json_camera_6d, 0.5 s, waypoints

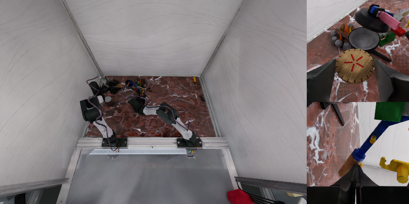R -85 -61 1057, 7 -71 70, 6 -70 -72, 0. L -313 -144 988, 80 -49 33, 59 70 -39, 56. Camera 964, 1 -51 -86
{"right": {"position": [-0.085, -0.061, 1.057], "rotation": [-0.996, -0.093, 0.011, 0.058, -0.696, -0.716], "gripper": 0.000}, "left": {"position": [-0.313, -0.144, 0.988], "rotation": [0.038, -0.515, -0.856, 0.594, 0.701, -0.395], "gripper": 0.056}}

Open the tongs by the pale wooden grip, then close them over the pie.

{"right": {"position": [-0.094, -0.056, 1.090], "rotation": [-0.997, -0.077, 0.006, 0.053, -0.740, -0.670], "gripper": 0.000}, "left": {"position": [-0.313, -0.144, 0.988], "rotation": [0.038, -0.515, -0.856, 0.594, 0.701, -0.395], "gripper": 0.015}}
